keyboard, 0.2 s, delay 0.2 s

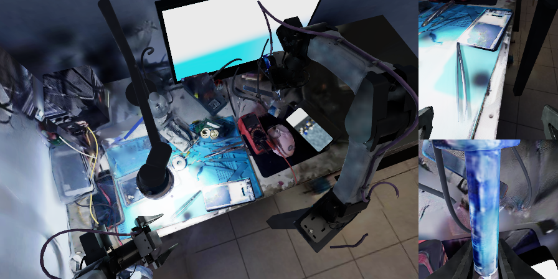R 232 667 456, -8 99 9, 98 6 21, 17. L -123 719 -2, 78 39 49, 53 1 -85, 89. Camera 762, 0 93 37, 100 0 0

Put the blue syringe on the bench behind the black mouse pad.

R> d15 f8 w23 k1 e1 l1 x17
